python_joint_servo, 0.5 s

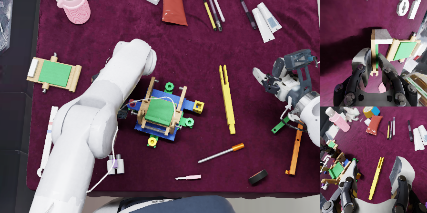R joints -19 -9 -5 -108 9 -4 6, 501 -254 229, 74 54 -40, 41 -83 -37, 69. L joints 7 -103 78 -36 115 -33 61, 486 215 54, -9 49 -87, -3 87 49, 12. Camera 118 21 1326, 24 0 -97, 2 -100 0
right.servo_j([-0.340, -0.150, -0.096, -1.881, 0.159, -0.067, 0.107])
right.gripper.move(0.069)
left.servo_j([0.123, -1.799, 1.358, -0.629, 2.008, -0.584, 1.065])
left.gripper.move(0.012)

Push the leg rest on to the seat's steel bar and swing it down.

right.gripper.move(0.070)
left.servo_j([-0.077, -1.712, 1.303, -0.874, 1.942, -0.576, 1.027])
left.gripper.move(0.000)
